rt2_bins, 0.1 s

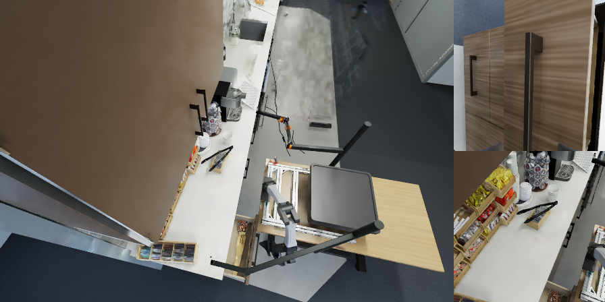R -37 380 110, 78 25 -58, 59 2 81, 66. Camera 156 680 1719, 12 -53 -84, -98 -22 0

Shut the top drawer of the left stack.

0 131 128 128 129 129 128 25
